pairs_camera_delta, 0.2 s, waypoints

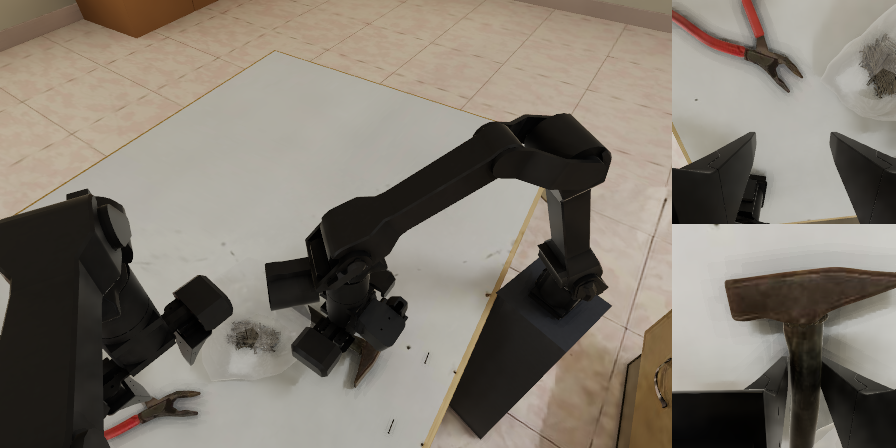R 14 176 652, 0 66 75, -59 61 -53, 17. L -198 178 480, 2 68 73, 68 -55 49, 51. Camera 625, 0 -66 -75

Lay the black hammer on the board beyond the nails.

R: position x=+0 y=+3 z=+4 grip=-17 | L: position x=-1 y=+1 z=+0 rotation rx=+0.0 ry=-0.1 rz=-0.1 grip=+1
